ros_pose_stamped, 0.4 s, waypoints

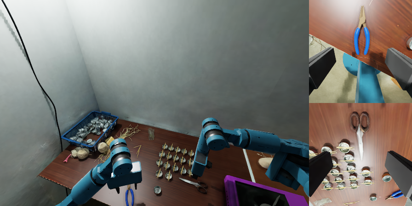R 419 -204 140, 1 0 -100, -91 41 -1, 72. L 350 129 101, -1 1 -100, 23 -97 -1, 72. Base. Camera 53 0 776, 83 0 -56, 1 -100 0
right_pose: {position: {x: 0.4190, y: -0.2043, z: 0.1401}, orientation: {x: -0.543, y: 0.840, z: -0.003, w: 0.002}}
right_gripper: {position: 0.0720}
left_pose: {position: {x: 0.3503, y: 0.1289, z: 0.1012}, orientation: {x: -0.993, y: -0.114, z: 0.002, w: 0.006}}
left_gripper: {position: 0.0718}
base: {forward: 0.0000, left: 0.0000, turn_left: 0.000}

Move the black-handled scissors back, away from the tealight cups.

right_pose: {position: {x: 0.4191, y: -0.2041, z: 0.1402}, orientation: {x: -0.543, y: 0.840, z: -0.003, w: 0.003}}
left_pose: {position: {x: 0.3509, y: 0.1273, z: 0.1163}, orientation: {x: -0.993, y: -0.115, z: 0.004, w: 0.003}}
left_gripper: {position: 0.0720}
base: {forward: -0.0002, left: -0.0002, turn_left: 0.000}
